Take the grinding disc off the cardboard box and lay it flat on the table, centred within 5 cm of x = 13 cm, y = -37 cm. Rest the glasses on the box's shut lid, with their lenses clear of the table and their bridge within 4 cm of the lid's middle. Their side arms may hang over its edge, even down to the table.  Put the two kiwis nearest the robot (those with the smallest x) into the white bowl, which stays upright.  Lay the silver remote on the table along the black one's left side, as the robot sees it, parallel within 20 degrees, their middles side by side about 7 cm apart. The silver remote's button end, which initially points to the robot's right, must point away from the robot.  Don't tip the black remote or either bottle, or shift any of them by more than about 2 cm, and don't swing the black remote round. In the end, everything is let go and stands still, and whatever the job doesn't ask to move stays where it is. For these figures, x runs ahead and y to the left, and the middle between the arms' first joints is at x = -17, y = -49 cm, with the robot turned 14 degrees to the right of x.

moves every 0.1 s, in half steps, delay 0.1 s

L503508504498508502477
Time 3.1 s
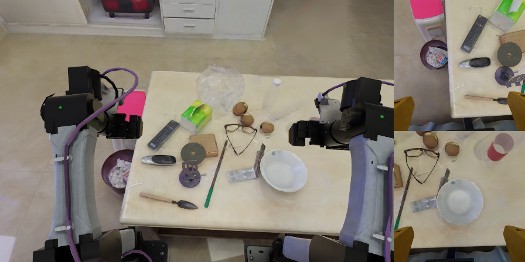C555 R586634341503589545600500493093 L449633346503587549600500495093

L507516505498514502477
L514532510495528505487
L519542517493542507500
L528546524495552509500
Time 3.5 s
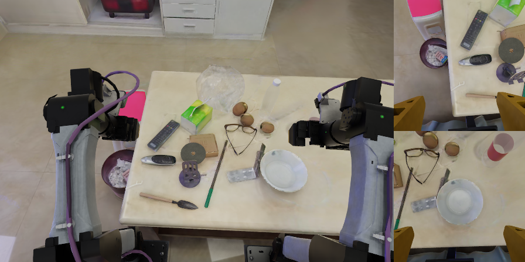C555 R586634341503589545600500493093 L449636346504589546599501490070

L533550527495560509500
L537550526495562509500
L535550527497564509500
L535550527497564509500
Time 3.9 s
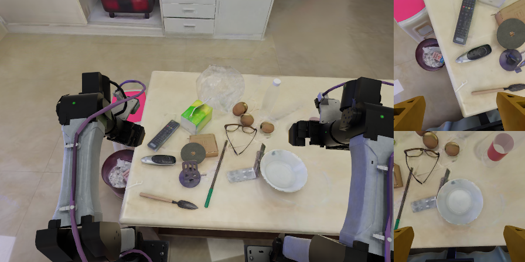C555 R586634341503589545600500493093 L452644349510592538594504466069

L536552524495564507500
L536550524495566507500
L536552522495566507500
L536554520495564507500
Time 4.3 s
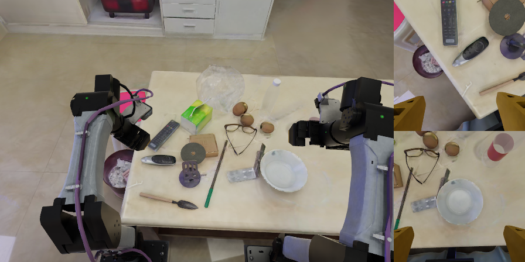C555 R586634341503589545600500493093 L455653352515594530581506441069

L537554518493564505500
L537556518493564505500
L535556517493564505500
L535560515493564505500
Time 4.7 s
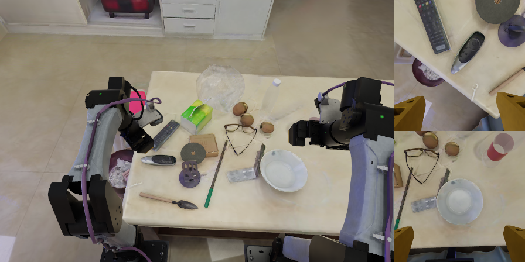C555 R586634341503589545600500493093 L459661355517596521560506421069

L534562513491564506500
L532568511489564506500
L530572509489562506500
L521552503493546505500
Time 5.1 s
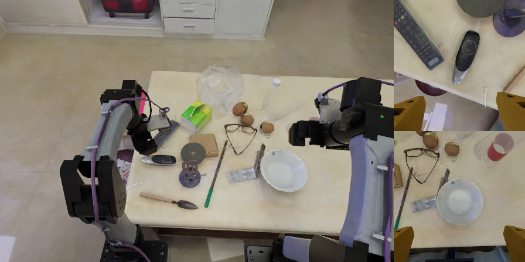C555 R586634341503589545600500493093 L464671358518598511535504406069

L514548498493540505500
L512544496495534505500
L510548496493532505500
L509548492491530506500
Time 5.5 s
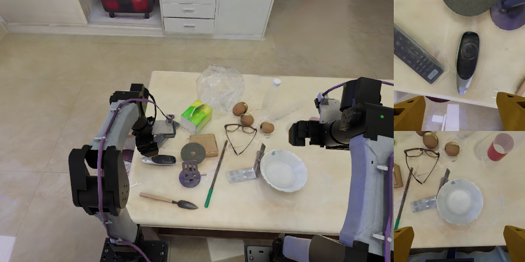C555 R586634341503589545600500493093 L466678360518598507518504402069

L507536493492524503500
L507530491492518503500
L504528489492516503500
L504530489492514501500
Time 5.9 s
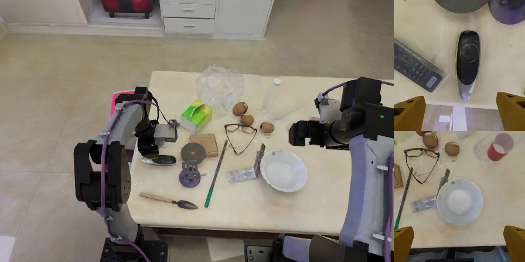C555 R586634341503589545600500493093 L466682361517599505509503400069

L504530487492514501500
L504530487492514501500
L506528487492514501500
L506524487492512501500
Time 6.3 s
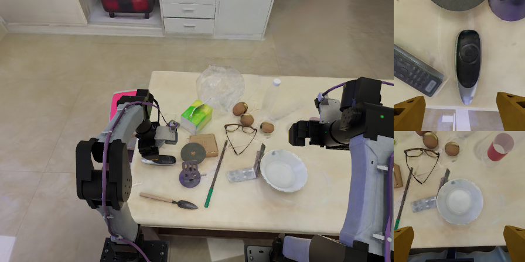C555 R586634341503589545600500493093 L466685361516599504505503400069

L506518485492508501500
L504514485492506501500
L502512486492506501500
L504512485492506501500
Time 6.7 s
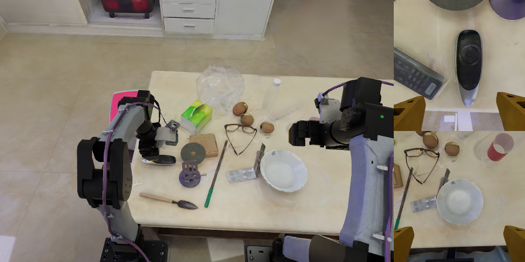C555 R586634341503589545600500493093 L467686361516599504503503400069

L503512483490506502500
L503512483490506502500
L503512483490506500500
L503510483490506500500
L503510483492506499500
L503510483492506499500
L503510483490506500500
L503510483492506499500
L503510483490504500500
L503510483490504500500
L503510483492504499500
L503510483492504499500
L503510483492504499500
L503510483490504500500
L503508483492504499500
L504508485492504499500
L503508483492504499500
L504508485492504499500
L504508485492504499500
L504508485492504499500
L509526480492504499500
L516544475492504499500
L522564472492504499500
L525572480
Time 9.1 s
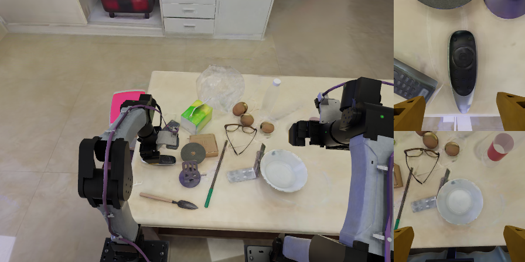C555 R586634341503589545600500493093 L468690358515599500501500400069

L521566493
L516558501
L510546511504494499500
L508542511504494499500
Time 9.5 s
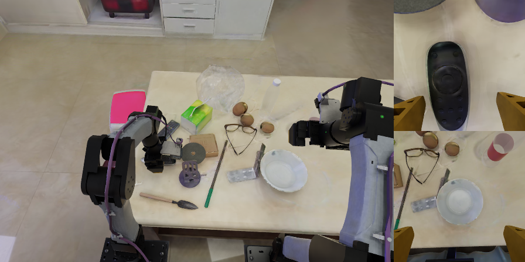C555 R586634341503589545600500493093 L470701355515599497499498400069

L505528507502494500500
L505516503
L505506503500496500495
L504504499500496500495
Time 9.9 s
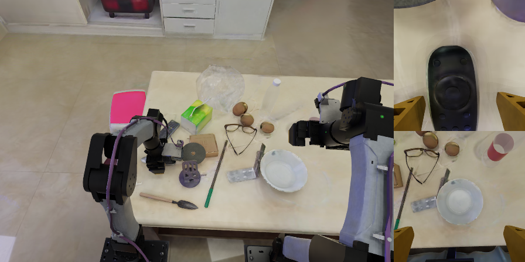C555 R586634341503589545600500493093 L471705356515599499499499400069

L504504497498496500490
L501504496498496500490
L501504496498496500490
L501504494498496500490
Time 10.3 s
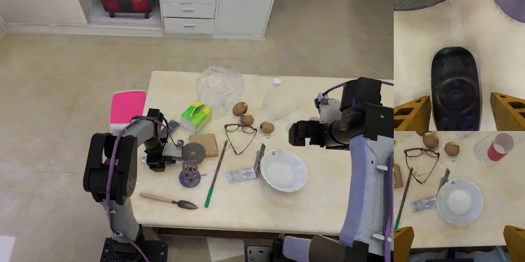C555 R586634341503589545600500493093 L471705357515599500499501400055

L501504494496496501490
L501502494496496501490
L501502494496496501490
L501502494496496501495
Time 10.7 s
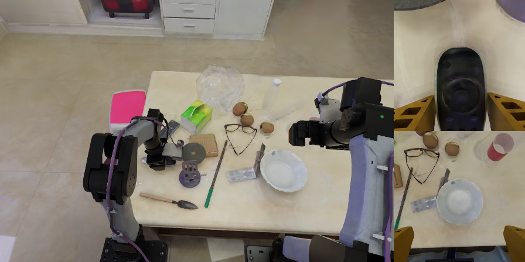C555 R586634341503589545600500493093 L471705357515599501499501400046

L501502494496496501495
L499482494496496501495
L499464496496496501505
L498424498
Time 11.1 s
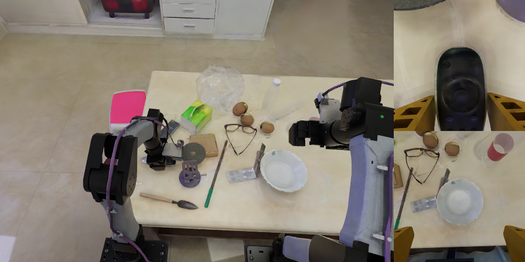C555 R586634341503589545600500493093 L471705357515599500500501400046

L497388505
L495380509
L494390499
L493424485
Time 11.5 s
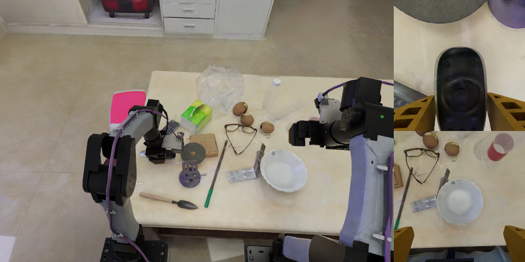C555 R586634341503589545600500493093 L471694359515599500500500400046

L495450481
L495464485
L495464493
L496468501
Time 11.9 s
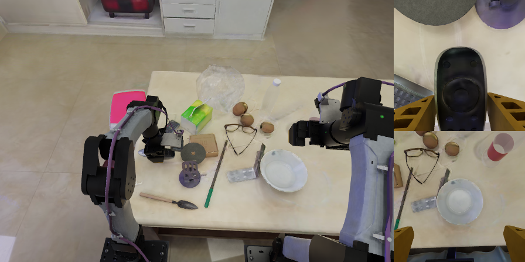C555 R586634341503589545600500493093 L471690357515599497500497400046

L499470504
L499474504506498499500
L499474504506498499500
L499474504506498499500
L499474504506498499500
L499474504506498499500
L499474504506498499500
L499474504506498499500
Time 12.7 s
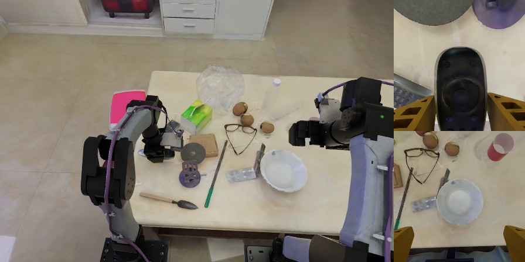C555 R586634341503589545600500493093 L471690357515599496500496400046

L499476506506498499500
L499484504
L498494502
hold
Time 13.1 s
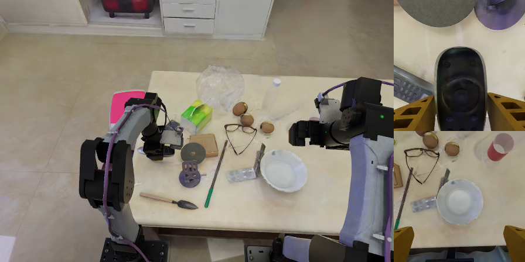C555 R586634341503589545600500493093 L471686358515599499500499400046

hold
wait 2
L497502505500492500500
L497500507500484500500
L491502530500470500500
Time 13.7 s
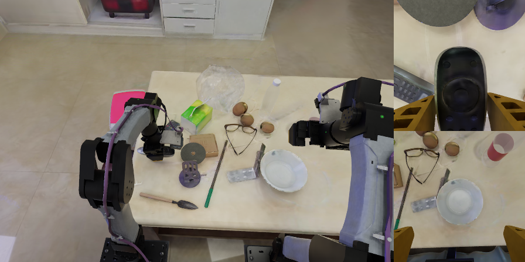C555 R586634341503589545600500493093 L471686357515599499502499400046

L484504553500460500500
L478508579500452500500
L473524585494450501500
L480536562490460500500
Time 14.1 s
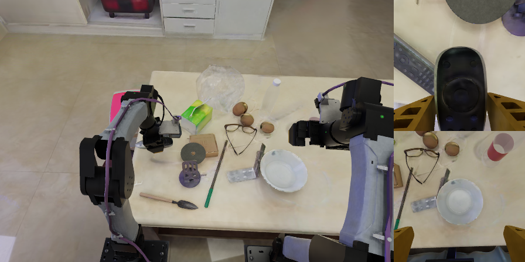C555 R586634341503589545600500493093 L469683366516599506520503402046

L479536560490460500500
L478532564492460501500
L480530564494464501500
L477534569492462501500
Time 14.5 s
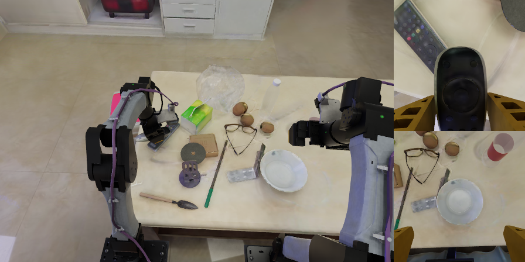C555 R586634341503589545600500493093 L466684376515599508537502407046

L475536569490458502500
L478536562490462502500
L476542563490460502500
L474546563488458500500
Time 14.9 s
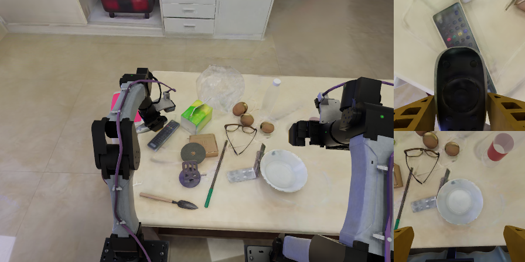C555 R586634341503589545600500493093 L463684390513598512556503417046

L477546556490464500500
L476562555490460500500
L479574544488458500500
L484568537490466502500
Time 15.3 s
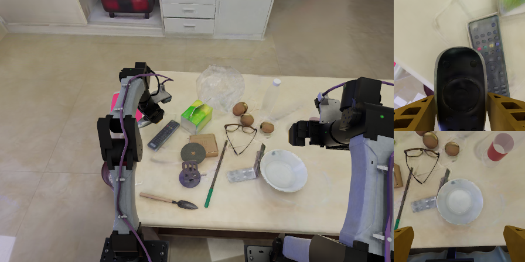C555 R586634341503589545600500493093 L459686400511598514570502429046

L489580520490472502500
L492580503490480502500
L494582503492484501500
L495584505494488501500
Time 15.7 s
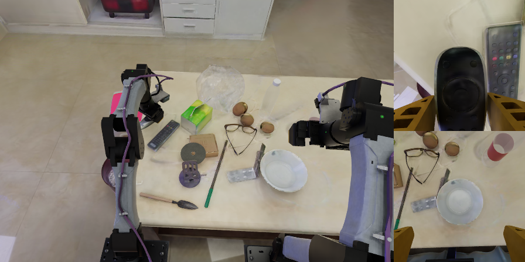C555 R586634341503589545600500493093 L458692402510599512579499439046

L496574511500492502500
L496568513
L496558513
L496548515
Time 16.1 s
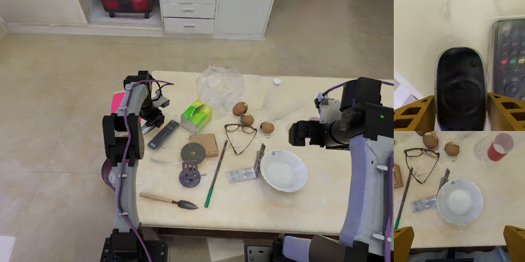C555 R586634341503589545600500493093 L458699401510599510581498442046

L496548515
L495554509
L495554507
L497552507
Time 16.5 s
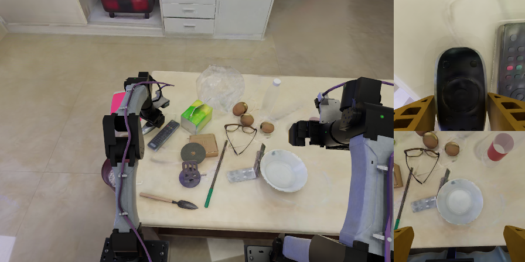C555 R586634341503589545600500493093 L458701402510599511582499442046

L497546507
L497542507
L497540505
L497540505
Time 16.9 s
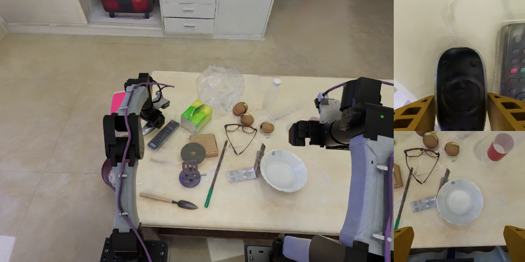C555 R586634341503589545600500493093 L458702402510599512582499442046

L496540503
L496540503
L496540503
L496540503
L496540503
L496538503
L496534503
